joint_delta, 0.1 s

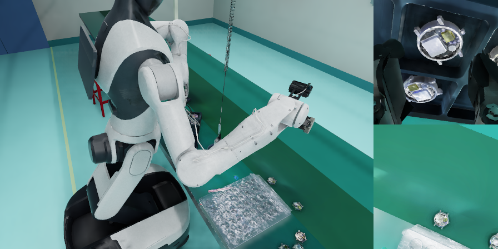R joints -84 -38 121 -106 -20 -25 73, 453 -440 361, 73 32 -60, 40 -92 0, 120. L joints -6 -90 51 -108 103 -41 -9, 197 47 44, 0 -1 -100, 35 94 -1, 43. Camera -228 -853 886, 36 69 -62, 88 -47 0

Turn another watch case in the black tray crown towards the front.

L500499503501501501501499
